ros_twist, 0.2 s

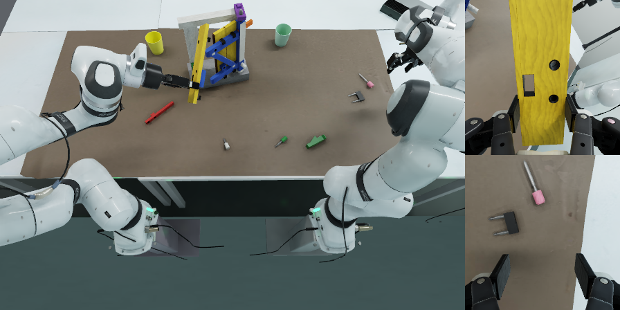R 505 -655 184, 10 1 -100, 8 -100 0, 69. L 346 130 299, 10 -87 -48, -55 -45 71, 52. Camera -226 3 1034, 40 0 -92, -1 -100 0

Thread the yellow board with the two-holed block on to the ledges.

right_twist: {linear: {x: 0.000, y: 0.000, z: 0.000}, angular: {x: 0.00, y: 0.00, z: 0.00}}
right_gripper: {position: 0.069}
left_twist: {linear: {x: -0.038, y: -0.122, z: 0.019}, angular: {x: -0.30, y: -0.24, z: -0.14}}
left_gripper: {position: 0.012}
